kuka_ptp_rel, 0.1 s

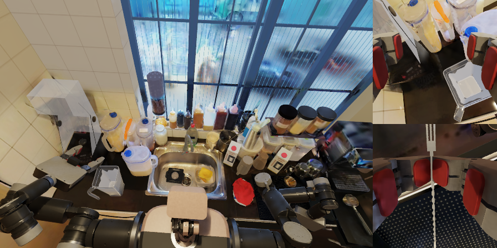R joints -33 91 -27 111 -64 -123 -69, 162 -607 10, 0 0 -100, 44 90 0, 5. L joints -83 14 -13 -127 -125 118 -34, 342 499 410, 79 -1 -62, -30 -88 -37, 105. Camera -116 4 1222, 65 2 -76, 6 -100 2

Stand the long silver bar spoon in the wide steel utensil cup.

R: PTP_REL {A1 -0.04, A2 -0.18, A3 0.05, A4 0.08, A5 0.02, A6 -0.07, A7 -0.19}
R: GRIP(5.1)
L: GRIP(106.0)
